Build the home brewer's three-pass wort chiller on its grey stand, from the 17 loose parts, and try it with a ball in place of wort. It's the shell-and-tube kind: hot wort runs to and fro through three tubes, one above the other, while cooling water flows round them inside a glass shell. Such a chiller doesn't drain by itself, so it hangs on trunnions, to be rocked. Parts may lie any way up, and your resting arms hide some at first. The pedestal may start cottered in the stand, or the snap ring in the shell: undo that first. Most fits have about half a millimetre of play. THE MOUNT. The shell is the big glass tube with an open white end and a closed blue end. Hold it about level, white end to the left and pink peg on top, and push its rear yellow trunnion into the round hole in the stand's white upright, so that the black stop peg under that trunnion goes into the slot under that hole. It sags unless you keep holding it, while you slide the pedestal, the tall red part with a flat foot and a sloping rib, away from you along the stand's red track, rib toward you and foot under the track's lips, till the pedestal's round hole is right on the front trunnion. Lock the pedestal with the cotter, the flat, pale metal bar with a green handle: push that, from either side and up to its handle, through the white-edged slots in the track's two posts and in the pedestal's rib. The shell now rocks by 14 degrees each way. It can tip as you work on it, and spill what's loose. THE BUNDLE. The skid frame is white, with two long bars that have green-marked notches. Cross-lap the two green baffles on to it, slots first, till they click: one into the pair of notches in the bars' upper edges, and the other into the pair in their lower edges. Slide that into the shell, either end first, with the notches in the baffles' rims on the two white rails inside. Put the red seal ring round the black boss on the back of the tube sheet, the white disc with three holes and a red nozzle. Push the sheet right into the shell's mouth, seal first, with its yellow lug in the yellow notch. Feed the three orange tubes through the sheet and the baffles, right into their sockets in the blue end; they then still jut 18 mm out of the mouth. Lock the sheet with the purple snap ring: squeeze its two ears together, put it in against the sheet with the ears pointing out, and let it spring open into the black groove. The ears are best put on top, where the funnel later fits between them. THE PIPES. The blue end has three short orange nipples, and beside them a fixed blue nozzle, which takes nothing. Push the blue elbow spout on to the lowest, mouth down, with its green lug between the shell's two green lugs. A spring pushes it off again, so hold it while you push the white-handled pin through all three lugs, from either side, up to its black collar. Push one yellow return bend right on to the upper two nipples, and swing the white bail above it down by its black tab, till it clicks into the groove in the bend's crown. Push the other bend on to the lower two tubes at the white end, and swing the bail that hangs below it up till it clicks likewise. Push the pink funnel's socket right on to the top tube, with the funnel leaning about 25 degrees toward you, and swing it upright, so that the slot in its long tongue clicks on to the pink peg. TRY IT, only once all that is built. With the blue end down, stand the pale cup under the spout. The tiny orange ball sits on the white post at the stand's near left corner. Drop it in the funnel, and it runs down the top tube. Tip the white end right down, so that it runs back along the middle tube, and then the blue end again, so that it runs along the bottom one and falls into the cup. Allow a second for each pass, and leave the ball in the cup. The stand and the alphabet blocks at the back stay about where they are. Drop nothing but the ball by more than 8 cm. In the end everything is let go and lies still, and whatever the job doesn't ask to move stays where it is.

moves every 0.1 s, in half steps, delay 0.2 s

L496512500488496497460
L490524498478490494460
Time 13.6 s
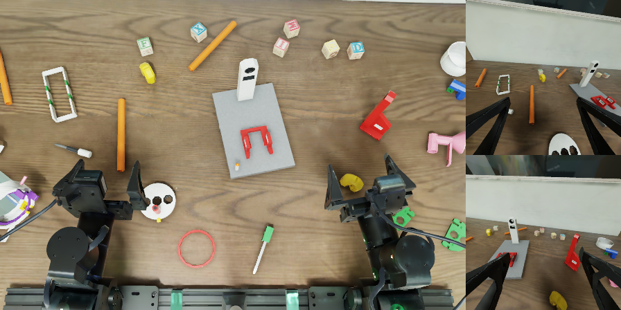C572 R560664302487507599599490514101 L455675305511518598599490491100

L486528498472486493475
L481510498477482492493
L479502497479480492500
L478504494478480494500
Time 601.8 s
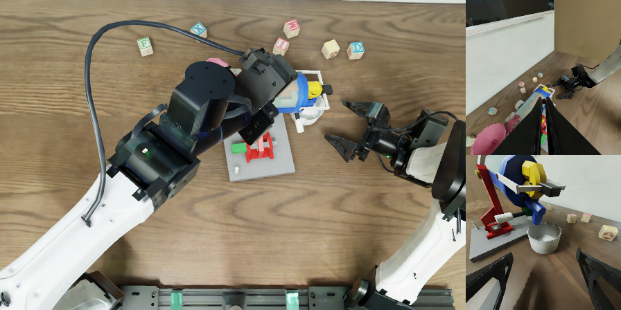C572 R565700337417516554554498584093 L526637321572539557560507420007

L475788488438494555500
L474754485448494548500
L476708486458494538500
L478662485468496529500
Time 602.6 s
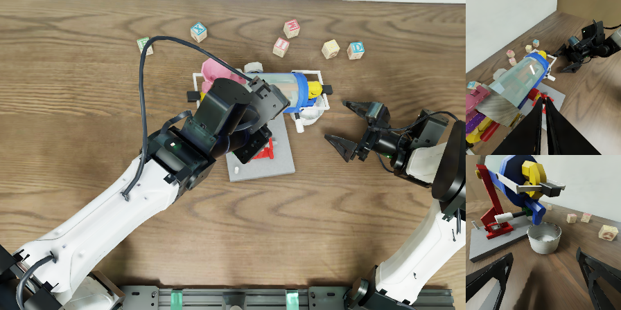C572 R565700337417516554554498584093 L523672318558569544561500420007

L499510497
L500504500
hold
hold
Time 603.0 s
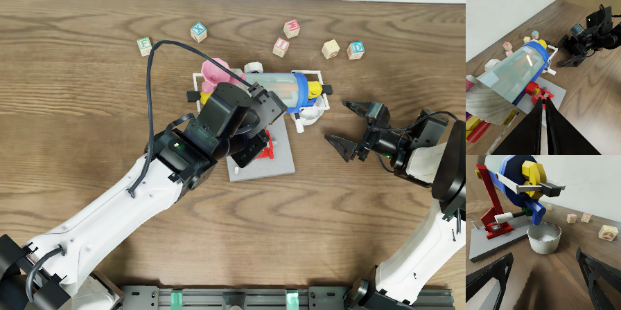C572 R566700338418516554555498584093 L522674318557570543561500421006

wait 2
R487502505500498500500
R475506510498494499500
R466510515496494498500
R461516517496492498500
R464520516496494500500
R466524515494496499500
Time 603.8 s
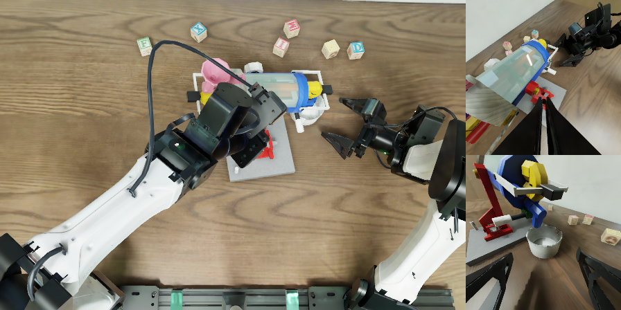C572 R562700340416517552552496585093 L522674318557570543561500420006

R468526511491498500500
R471524510493498501500
R475522510495500502500
R476524509492500503500
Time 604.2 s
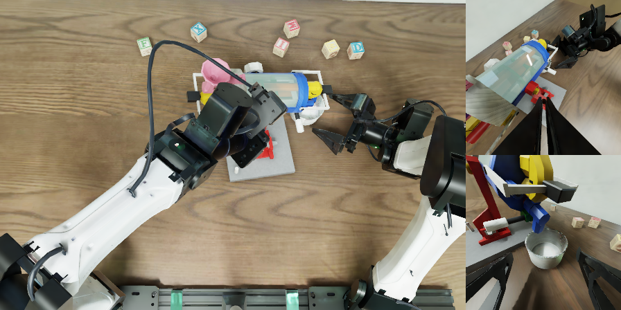C572 R557700342415518550550495586093 L522674318557570543561500420006

R478524500490500502500
R480522495490500502500
R484520492493500501500
R485520489493500501500
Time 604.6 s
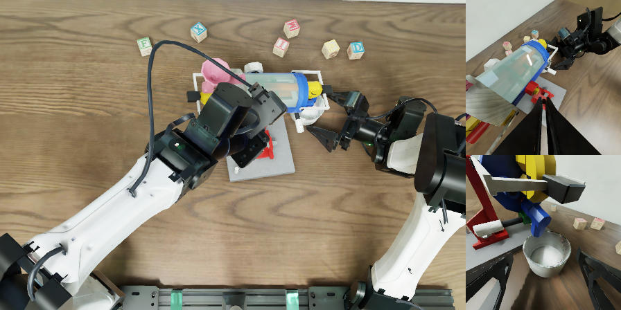C572 R555701343415518550550495586093 L522674318557570543561500420006

R483522485493500501500
R482522482493500501500
R480522482492500503500
R481520480492500503500
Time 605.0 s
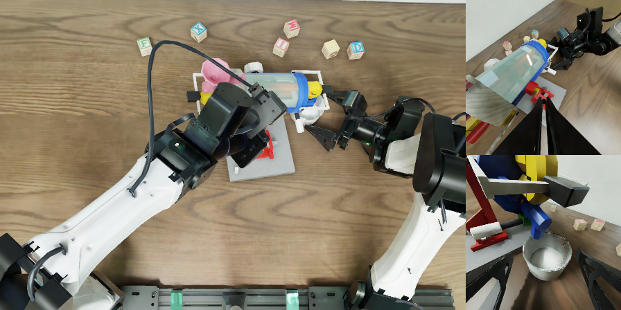C572 R554701343415518550550495586093 L522674318557570543561500420006

R481522480490500502500
R481522480490500502500
R480520482493500501500
R480518482493498501500
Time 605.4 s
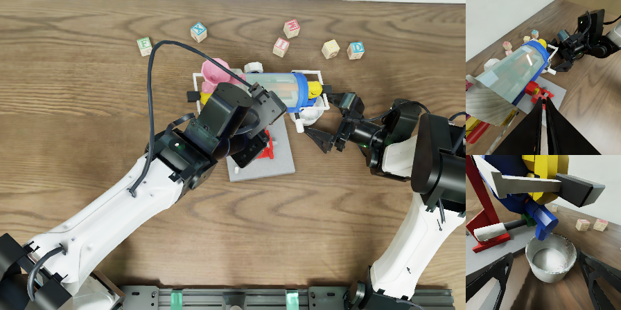C572 R552701342416518551551495586093 L522674318557570543561500420006

R484518483492498503500
R487516485493498501500
R489518486493500501500
R489518486495500502500
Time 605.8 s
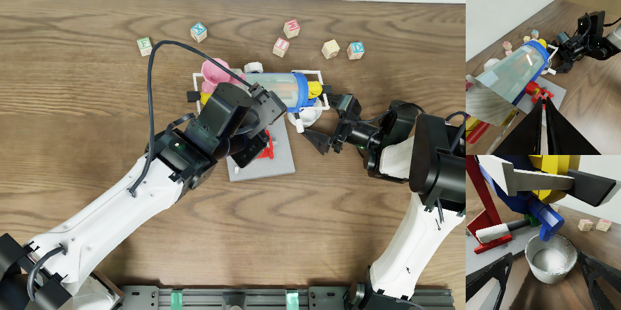C572 R551701341415518550550496586093 L522674318557570543561500420006

R489516486495500502500
R491518487493498501500
R492518489493498501500
R496514494
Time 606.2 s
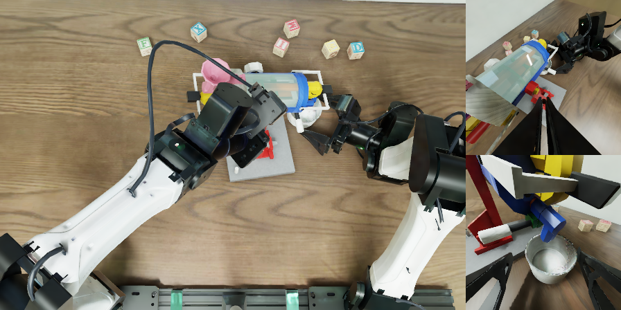C572 R550702341415518550550496586093 L522674318557570543561500420006

R496510494
R499506497
hold
hold
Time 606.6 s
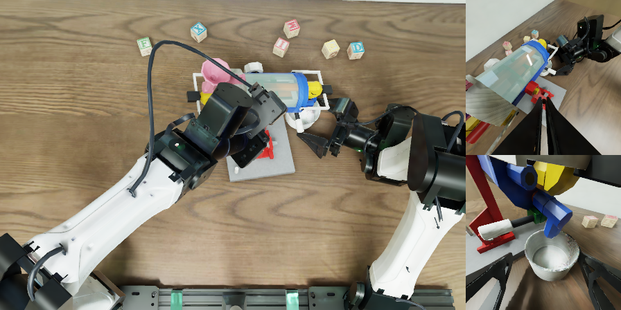C572 R550703340415519549550499587093 L522674318557570543561500420006

hold
hold
R516492503504500500500 L499480493
R533486505508498502500 L495460487
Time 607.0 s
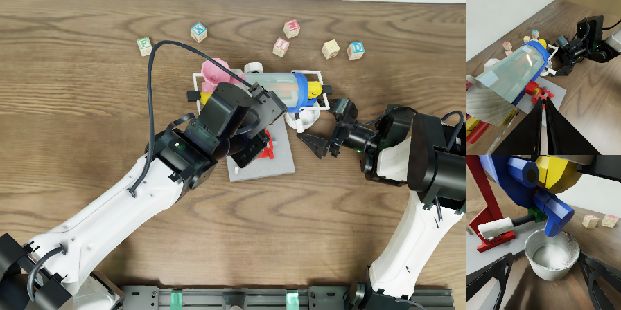C572 R550704340415519549550498587093 L522674318557570543561500420006

R541484502508498502500 L493420497500496496500
R547478500510498502500 L494370513503490488500
R542474496511498501500 L498336541507480481500
R541466493513496500500 L492336558504472478500
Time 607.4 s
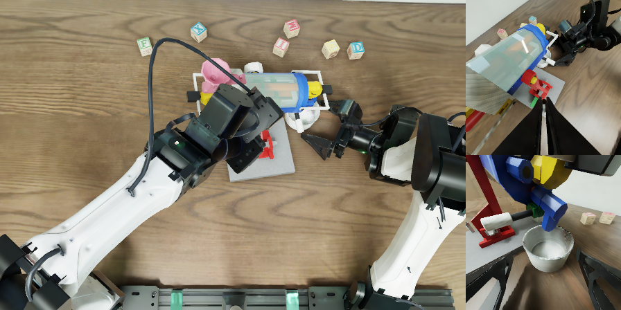C572 R554705339415519550551501586093 L519673314552577537561497421006

R539458497516496499500 L475358566497464483500
R540452499521498497500 L462390566491462491500
R541452502524498496500 L447418561487460500500
R541450502522500495500 L434426555488460506500
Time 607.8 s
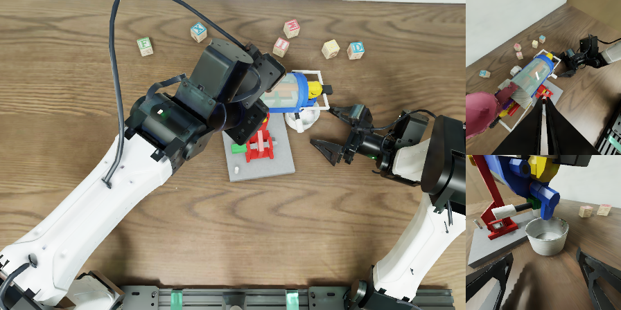C572 R560705335415520549551505586093 L516651323548577542573492432006

R543454507522502491500 L423444550492466512500
R544458510521504488500 L417462549494470517500
R531464504520502492500 L443486550498480513500
R520468496514500493500 L472498553504488506500
